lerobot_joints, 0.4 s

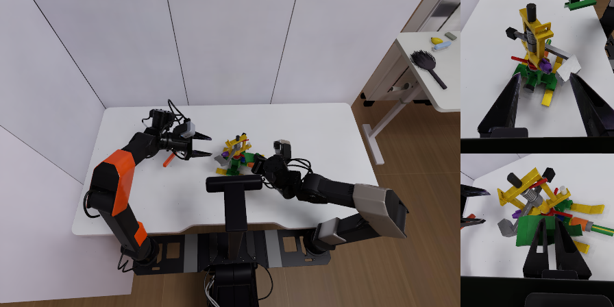R joints 61 79 -55 7 -35 53, 244 -95 200, 82 34 -47, 7 -86 -50, 10. L joints -21 99 -71 16 -59 44, 298 70 187, 3 -93 -37, -100 -3 -1, 58. Camera -144 24 921, 49 -3 -87, -5 -100 1
{"right_j1.pos": 61.3, "right_j2.pos": 78.5, "right_j3.pos": -54.6, "right_j4.pos": 7.4, "right_j5.pos": -34.8, "right_j6.pos": 53.3, "right_grip.pos": 10, "left_j1.pos": -20.7, "left_j2.pos": 99.4, "left_j3.pos": -71.2, "left_j4.pos": 15.7, "left_j5.pos": -59.2, "left_j6.pos": 44.1, "left_grip.pos": 63}

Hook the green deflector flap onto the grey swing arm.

{"right_j1.pos": 63.0, "right_j2.pos": 87.3, "right_j3.pos": -63.0, "right_j4.pos": -3.4, "right_j5.pos": -26.0, "right_j6.pos": 45.1, "right_grip.pos": 0, "left_j1.pos": -20.7, "left_j2.pos": 99.6, "left_j3.pos": -71.2, "left_j4.pos": 15.7, "left_j5.pos": -59.3, "left_j6.pos": 44.4, "left_grip.pos": 64}
